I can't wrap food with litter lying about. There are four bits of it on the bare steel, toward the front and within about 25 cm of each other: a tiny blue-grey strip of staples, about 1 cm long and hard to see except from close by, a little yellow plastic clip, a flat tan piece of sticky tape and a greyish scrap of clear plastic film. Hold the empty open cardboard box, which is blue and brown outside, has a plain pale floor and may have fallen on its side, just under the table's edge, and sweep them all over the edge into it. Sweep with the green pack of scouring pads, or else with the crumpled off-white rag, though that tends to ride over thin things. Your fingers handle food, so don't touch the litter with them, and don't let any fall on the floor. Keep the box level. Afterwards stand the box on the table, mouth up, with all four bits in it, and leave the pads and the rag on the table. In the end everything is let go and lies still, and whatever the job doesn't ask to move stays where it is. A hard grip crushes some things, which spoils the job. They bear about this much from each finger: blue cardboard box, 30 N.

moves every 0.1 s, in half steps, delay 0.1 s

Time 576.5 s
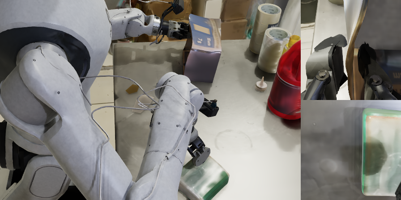C543 R529712412515598514568500427121e498652328 L551702556599517496496502400012e425672516

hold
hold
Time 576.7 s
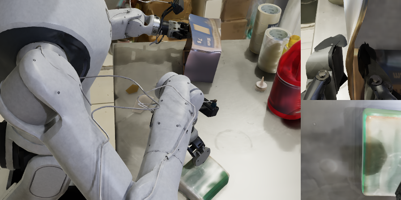C543 R529712412515598514568500427121e498652328 L551702556599517496496502400012e424672516

R508500486 L500488500500500500490
R516500475500498500500 L500472500
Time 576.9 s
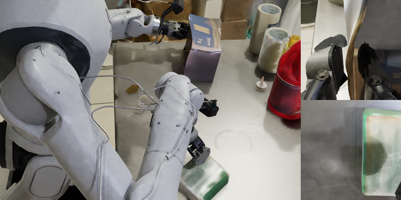C543 R529712412515598514569500427121e498652328 L550702556598517497496502400012e424672516

R526500454500498500500 L486460503501498518504
R532500445500498500500e494456456 L474456505505494536500
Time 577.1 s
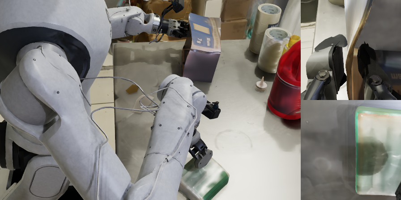C543 R532712408515598515570500429121e497650324 L549700556597524497497501400012e422671516

R535500438500498500500e493450454 L466454504508494543500
R539498436 L466458502507494548500
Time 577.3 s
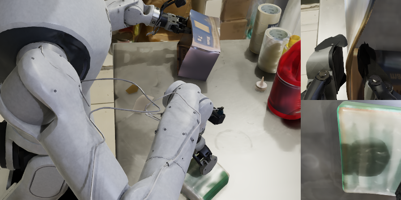C543 R535712402514598515571500430121e496646320 L545697557591541501500503400012e420670517

R529500450 L466464504505494550500
R522498465500500498500 L470468502505494548500
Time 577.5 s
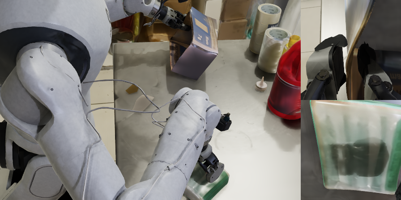C543 R537712397514598515571500430121e495644318 L542696558584555504502504400012e419668520

R511498484 L472476503505494548500
R505498493e505480493 L474482501503496548500
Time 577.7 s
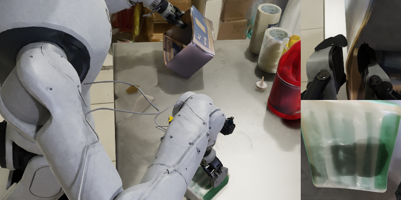C543 R539712394515598514571499430121e495642316 L536694559567573508504506400012e423665527

Re509478494 L476490503501496549500
R504498497 L476496505501494549500e550436582
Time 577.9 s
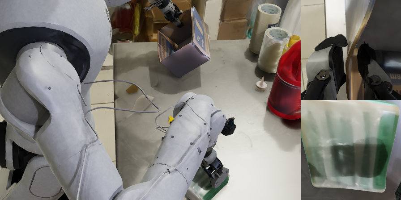C543 R539712394515598515571500430121e495641316 L533694559552585509505508400012e427661533

L474506505500494551500e549418588
L469514510500496553500
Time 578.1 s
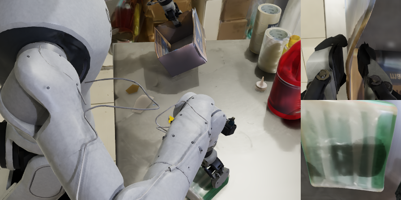C543 R539712394515598515571500430121e495640316 L530695559535593510507508401012e433653542

L471522510500494553500
L467526517502494555500e580368566
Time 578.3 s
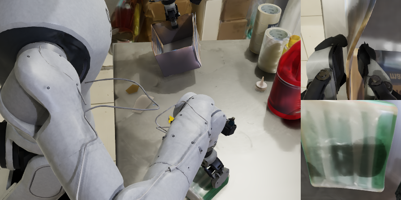C543 R539712394515598515571500430121e495640316 L527697559516598508507507401012e439641550

Re507482497 L473522517502496542500e570398537
Re507480497 L481514516500494533500e561428519
